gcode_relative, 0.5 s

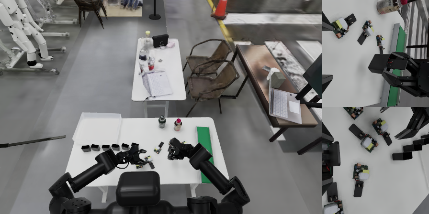R 436 -179 140, 27 55 -79, 90 -44 0, 55. L 422 -4 121, 22 -83 -51, -97 -26 0, 69. Camera -62 -56 1307, 62 -4 -78, -3 -100 3

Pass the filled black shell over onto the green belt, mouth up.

T1 G91 G1 X36.3 Y-61.3 Z-0.6 A0.2 B0.1 C-14.3 S14.6
T2 G91 G1 X19.6 Y17.7 Z-7.8 A-0.3 B-0.1 C15.6 S69.5
